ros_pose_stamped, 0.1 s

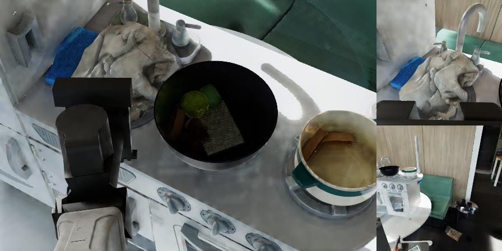R 569 239 39, 91 27 -31, 28 -96 0, 12. Camera 144 -5 761, 52 16 -84, 28 -96 0
pose: {position: {x: 0.5694, y: 0.2391, z: 0.0390}, orientation: {x: -0.802, y: -0.113, z: -0.581, w: 0.083}}
gripper: {position: 0.0118}

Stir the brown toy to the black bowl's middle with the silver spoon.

pose: {position: {x: 0.5698, y: 0.2392, z: 0.0492}, orientation: {x: -0.820, y: -0.116, z: -0.554, w: 0.079}}
gripper: {position: 0.0000}
